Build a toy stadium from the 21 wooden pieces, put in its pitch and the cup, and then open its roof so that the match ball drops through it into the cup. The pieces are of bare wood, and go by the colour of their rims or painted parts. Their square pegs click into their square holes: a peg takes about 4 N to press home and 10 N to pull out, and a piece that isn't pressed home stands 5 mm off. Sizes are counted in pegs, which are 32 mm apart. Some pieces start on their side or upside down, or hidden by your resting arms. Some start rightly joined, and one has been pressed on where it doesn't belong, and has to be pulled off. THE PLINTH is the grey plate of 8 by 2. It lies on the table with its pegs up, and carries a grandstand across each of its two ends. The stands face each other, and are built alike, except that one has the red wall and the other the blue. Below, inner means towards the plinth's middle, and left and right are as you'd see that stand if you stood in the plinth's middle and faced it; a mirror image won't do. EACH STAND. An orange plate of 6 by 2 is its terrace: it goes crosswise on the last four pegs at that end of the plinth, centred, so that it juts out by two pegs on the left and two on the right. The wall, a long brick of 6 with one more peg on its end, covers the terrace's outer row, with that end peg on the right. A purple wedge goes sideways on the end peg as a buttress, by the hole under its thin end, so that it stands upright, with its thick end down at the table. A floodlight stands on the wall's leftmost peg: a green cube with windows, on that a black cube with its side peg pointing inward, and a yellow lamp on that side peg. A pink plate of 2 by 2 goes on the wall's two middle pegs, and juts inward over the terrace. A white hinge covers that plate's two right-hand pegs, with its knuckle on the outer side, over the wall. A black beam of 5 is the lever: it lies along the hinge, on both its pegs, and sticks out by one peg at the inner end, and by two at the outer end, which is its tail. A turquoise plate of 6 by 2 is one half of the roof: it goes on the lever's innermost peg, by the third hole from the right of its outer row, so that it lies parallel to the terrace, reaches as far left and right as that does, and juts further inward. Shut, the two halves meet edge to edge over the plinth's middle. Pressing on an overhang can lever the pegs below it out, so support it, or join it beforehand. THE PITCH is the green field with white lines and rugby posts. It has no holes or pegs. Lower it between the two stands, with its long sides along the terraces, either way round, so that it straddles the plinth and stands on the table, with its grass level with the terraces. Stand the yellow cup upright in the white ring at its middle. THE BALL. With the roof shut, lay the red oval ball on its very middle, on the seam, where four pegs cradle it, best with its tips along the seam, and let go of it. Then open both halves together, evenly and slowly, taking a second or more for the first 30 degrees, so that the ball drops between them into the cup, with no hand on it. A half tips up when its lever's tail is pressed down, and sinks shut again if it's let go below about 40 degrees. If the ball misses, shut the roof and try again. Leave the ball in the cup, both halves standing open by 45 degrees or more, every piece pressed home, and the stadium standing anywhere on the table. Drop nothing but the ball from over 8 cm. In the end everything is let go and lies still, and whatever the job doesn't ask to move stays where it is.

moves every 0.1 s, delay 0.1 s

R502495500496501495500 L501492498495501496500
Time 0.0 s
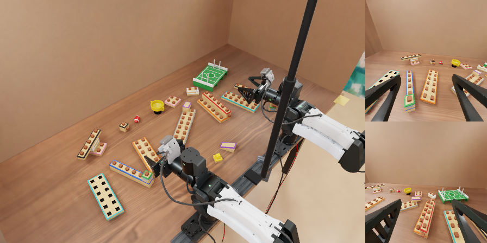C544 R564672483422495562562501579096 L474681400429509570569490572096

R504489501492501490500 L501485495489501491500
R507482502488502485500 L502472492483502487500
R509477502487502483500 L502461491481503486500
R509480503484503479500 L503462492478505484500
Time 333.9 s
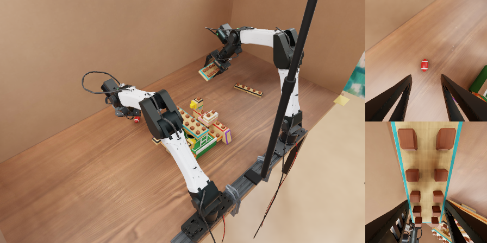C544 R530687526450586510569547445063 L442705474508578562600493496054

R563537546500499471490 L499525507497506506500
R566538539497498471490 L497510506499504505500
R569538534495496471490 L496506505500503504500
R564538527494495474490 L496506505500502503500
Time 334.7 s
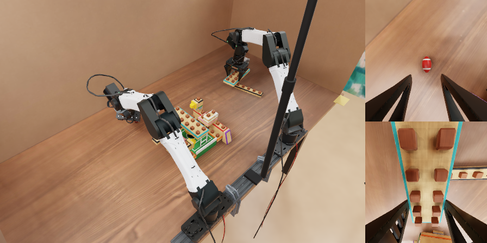C544 R566709545496600498581502442063 L441714475507581558599500487054

R508521498498497494490 L500501501
R507516497497498494490
R507514497498498495490
R506513498498498495490
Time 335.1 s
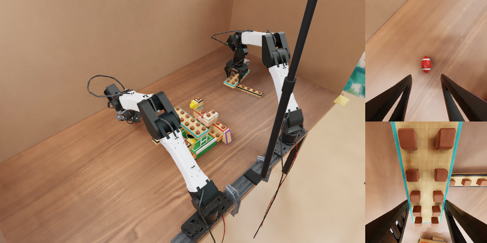C544 R567713547497600500582502443063 L441715475508582557599500486054

R506513498498498495490
R505510498498498496490
R504507498498499497490
R502502499
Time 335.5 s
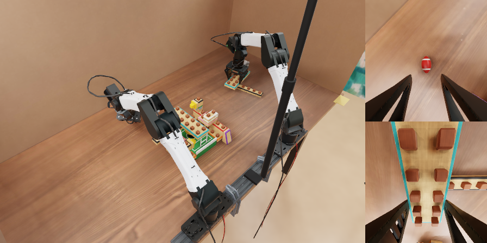C544 R568716547500600499583499444063 L441715475507582557599500486054

hold
hold
R499498500
R499498501
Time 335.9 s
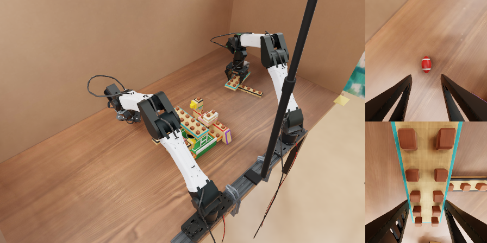C544 R569717546502600498583498445063 L441715475507582557599500486054

R498498501
R498498502
R498498502
R499499501
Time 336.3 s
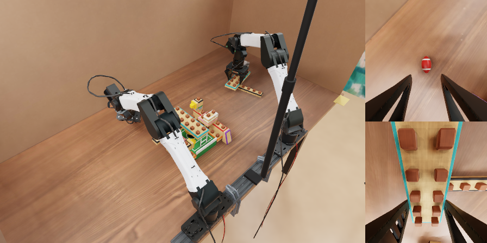C544 R569717547502600498583498445063 L441715475507582557599500486054

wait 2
R497500498
R495501497
R495501497
R497502498
